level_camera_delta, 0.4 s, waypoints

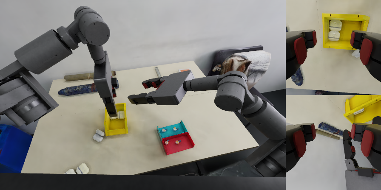R -29 536 516, -67 58 46, -56 1 -83, 106. L -171 585 469, -1 100 9, 11 9 -99, 106. Base. Camera 1455, -1 74 67, 100 1 0

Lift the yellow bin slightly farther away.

R500500500500500500500 L500498506502501501500 B500500500
